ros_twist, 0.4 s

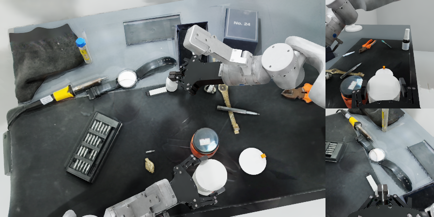R 470 -50 60, 34 75 -57, 91 -41 0, 2. L 224 -71 95, 27 -95 -17, -96 -27 0, 64. Camera 137 41 817, 32 -6 -94, -19 -98 0

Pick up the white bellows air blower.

right_twist: {linear: {x: 0.000, y: 0.000, z: 0.000}, angular: {x: 0.00, y: 0.00, z: 0.00}}
right_gripper: {position: 0.000}
left_twist: {linear: {x: 0.001, y: 0.047, z: -0.002}, angular: {x: -0.01, y: 0.00, z: 0.06}}
left_gripper: {position: 0.022}
